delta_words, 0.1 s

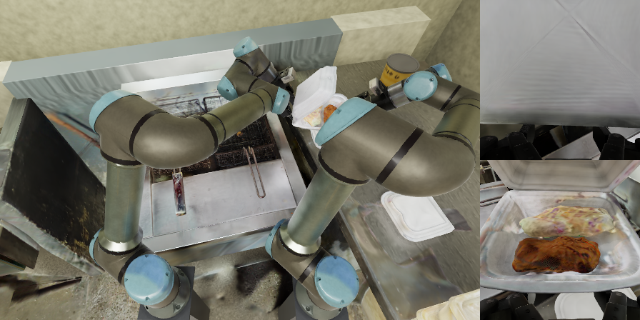R 370 747 702, -68 71 16, 22 -1 97, 69. L 196 751 740, 62 77 -15, -23 0 -97, 69. Camera 982, -1 82 57, 100 1 0

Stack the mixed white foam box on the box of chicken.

R right 9 down 11 away 8 ccw 2 tipleft 1 open 1 L right 9 down 11 away 3 ccw 2 open 1
